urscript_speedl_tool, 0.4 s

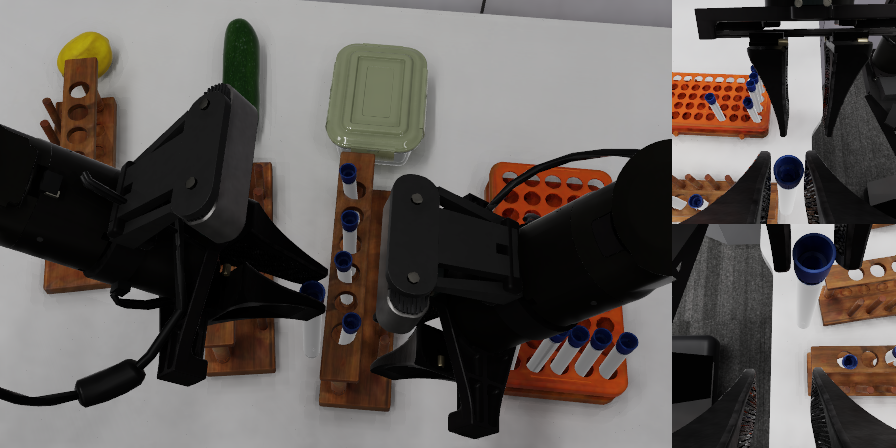R 38 482 182, -57 82 1, 8 4 100, 24. L -21 440 200, 79 61 -4, -5 0 -100, 15. Camera 739, 0 87 49, 100 0 0

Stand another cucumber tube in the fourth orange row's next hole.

speedl(in_tool([0.010, 0.000, 0.007, 0.00, 0.00, 0.00]), a=5) # right
rq_move(191) # right
speedl(in_tool([0.003, 0.004, 0.003, -0.04, 0.01, 0.03]), a=5) # left
rq_move(255) # left
